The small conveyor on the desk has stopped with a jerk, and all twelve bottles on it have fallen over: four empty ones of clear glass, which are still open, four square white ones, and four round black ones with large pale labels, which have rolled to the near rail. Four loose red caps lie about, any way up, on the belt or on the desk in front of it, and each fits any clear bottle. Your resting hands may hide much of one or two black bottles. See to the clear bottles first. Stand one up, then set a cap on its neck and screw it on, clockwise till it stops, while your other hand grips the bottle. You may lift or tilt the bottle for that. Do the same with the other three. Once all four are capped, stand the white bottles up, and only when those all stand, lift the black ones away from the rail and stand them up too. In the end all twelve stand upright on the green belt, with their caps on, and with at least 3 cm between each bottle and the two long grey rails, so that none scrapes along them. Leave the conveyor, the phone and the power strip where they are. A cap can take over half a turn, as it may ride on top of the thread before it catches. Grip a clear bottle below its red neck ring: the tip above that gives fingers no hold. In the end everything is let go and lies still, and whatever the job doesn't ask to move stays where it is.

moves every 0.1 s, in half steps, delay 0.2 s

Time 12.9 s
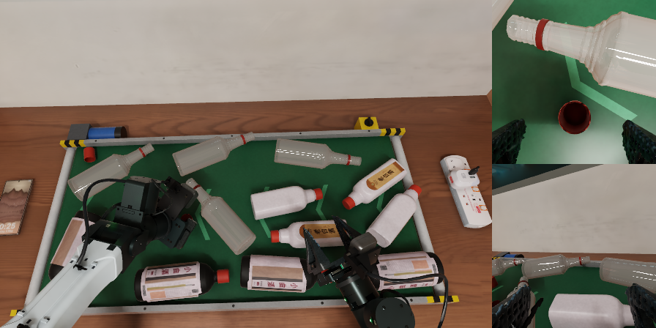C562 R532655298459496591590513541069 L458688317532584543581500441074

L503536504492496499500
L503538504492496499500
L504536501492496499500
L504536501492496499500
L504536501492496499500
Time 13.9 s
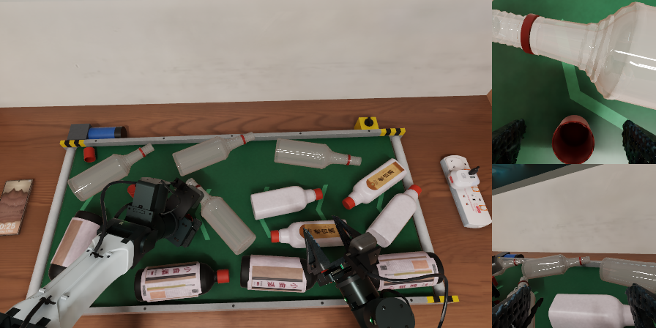C562 R532655298459496591590513541069 L459695319532584543580500440074

L497520496492496499500
L499516496494496499500
L500508498
hold
hold
hold
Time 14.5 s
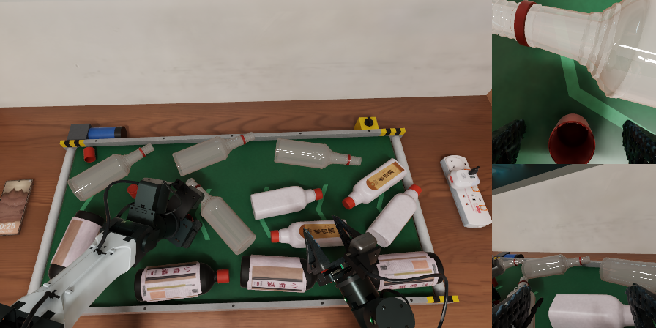C562 R532655298459496591590513541069 L459697319531586541581499442074

hold
hold
R500502500500500500495 L500500500500500500460
R500500500500500500495 L500500500500500500460
L500500500500500500460
L500500500500500500465
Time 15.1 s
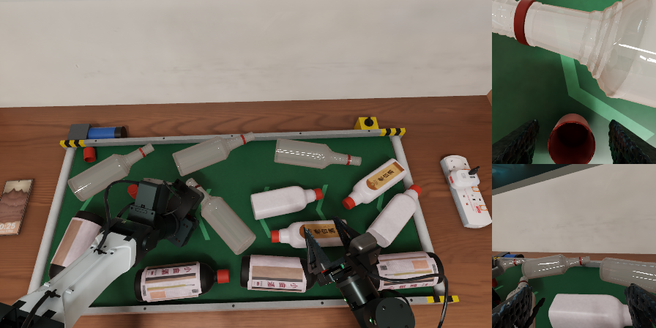C562 R532655298459496591590513541066 L459697319531586541581498442045

L500500500500500500473
L500500500500500500473
L500500500500500500473
R484494499502490502500 L500470500
R469486497505482503500 L500440500
R469492497503482504500 L501432506
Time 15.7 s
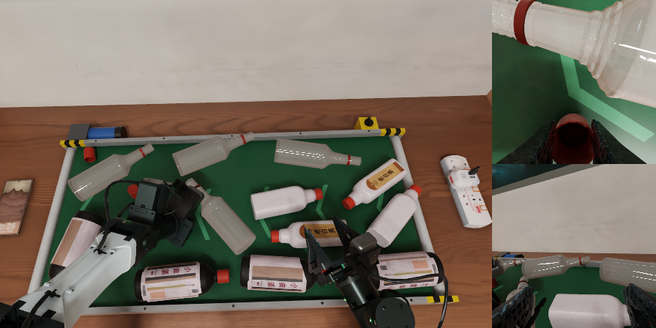C562 R532655298459495591590513541065 L459697318531586541581498442028

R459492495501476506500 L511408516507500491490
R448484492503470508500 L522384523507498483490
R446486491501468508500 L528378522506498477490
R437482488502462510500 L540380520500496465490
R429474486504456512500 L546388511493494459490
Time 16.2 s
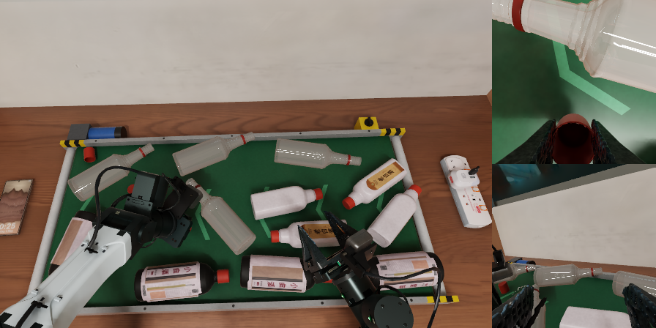C562 R527650299451489586586511550065 L459690315531590532582492443028

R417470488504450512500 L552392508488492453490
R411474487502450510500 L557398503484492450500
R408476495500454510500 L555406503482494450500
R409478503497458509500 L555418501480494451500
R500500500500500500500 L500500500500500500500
